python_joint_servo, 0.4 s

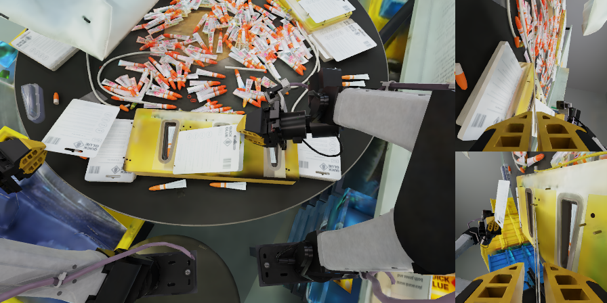R joints -8 95 45 -33 -66 7, 280 -53 112, 17 90 -39, -9 -38 -92, 14. L joints 65 125 81 -88 64 44, 258 371 120, 68 -64 -34, 26 -23 94, 2. Camera 49 15 568, 37 -6 -93, -7 -100 3
right.servo_j([-0.135, 1.663, 0.780, -0.584, -1.156, 0.130])
right.gripper.move(0.014)
left.servo_j([1.137, 2.177, 1.419, -1.541, 1.109, 0.769])
left.gripper.move(0.002)

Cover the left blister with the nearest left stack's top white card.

right.servo_j([-0.204, 1.698, 0.816, -0.735, -1.180, -0.047])
right.gripper.move(0.013)
left.servo_j([1.137, 2.177, 1.418, -1.541, 1.109, 0.769])
left.gripper.move(0.000)
